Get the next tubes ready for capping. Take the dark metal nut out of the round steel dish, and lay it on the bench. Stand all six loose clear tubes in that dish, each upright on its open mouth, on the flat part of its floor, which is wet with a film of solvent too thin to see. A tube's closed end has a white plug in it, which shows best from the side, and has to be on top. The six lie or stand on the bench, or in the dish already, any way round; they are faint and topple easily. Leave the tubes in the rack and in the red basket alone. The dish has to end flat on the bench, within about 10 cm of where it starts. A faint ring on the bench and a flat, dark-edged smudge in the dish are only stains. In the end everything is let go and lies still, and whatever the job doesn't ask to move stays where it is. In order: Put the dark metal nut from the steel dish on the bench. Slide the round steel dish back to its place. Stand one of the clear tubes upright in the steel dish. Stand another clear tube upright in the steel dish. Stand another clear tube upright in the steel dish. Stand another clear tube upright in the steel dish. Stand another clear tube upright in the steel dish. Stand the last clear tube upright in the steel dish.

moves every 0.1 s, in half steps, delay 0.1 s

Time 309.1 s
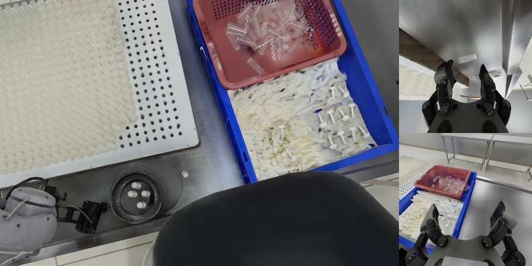C580 R603673317445524580582499557121e603698210 L410727245476597509465500406051e403590222

L498490483505596507482
L497492479502594509500e547476537
L495492478503588507500e545486543
L495494478505584505500
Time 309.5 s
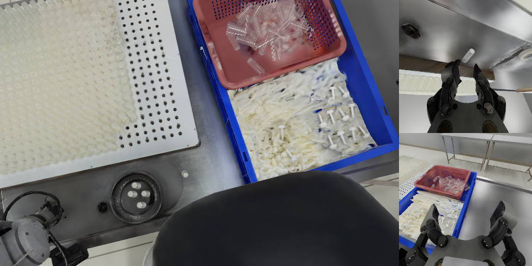C580 R603673317445524580582499557121e603698210 L411724244486595529412501453028e410585226

L492496482503560505500
L489500485499536504500
L493500494500516502500
L495500497
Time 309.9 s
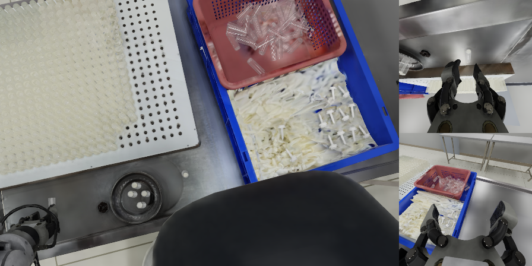C580 R603673317445524580582499557121e603698210 L411724241496594534400500490028e415585231

hold
hold
L498508500
L498514500
L500530502
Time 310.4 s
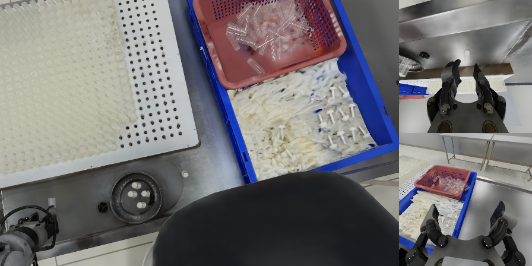C580 R603673317445524580582499557121e603698210 L410725240496594534400499491028e414586232

L499542504
L500542502500502500500
L500538500
L500526500
